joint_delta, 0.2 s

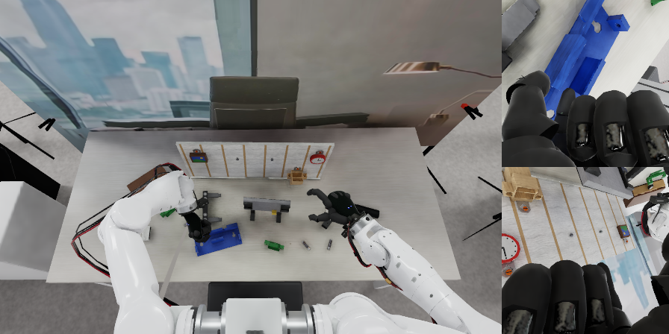R joints 25 15 -60 -124 -15 -15 -22, 358 -205 278, 6 85 -52, -99 -2 -15, 59, tips -38 -110 199, -25 -185 201, -19 -118 105, -9 -115 98, 5 -116 88. L joints 10 -62 46 -59 130 35 85, 340 183 37, 15 -32 -94, -97 -23 -7, 20, tips -16 141 198, -11 164 191, -13 122 113, 1 121 103, 13 122 90. Camera 22 -5 1233, 45 1 -89, -2 -100 -2

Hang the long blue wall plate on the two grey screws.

R500500500500500500500502t500500500i500500500 L487478551506471520480499t500500500r500500500
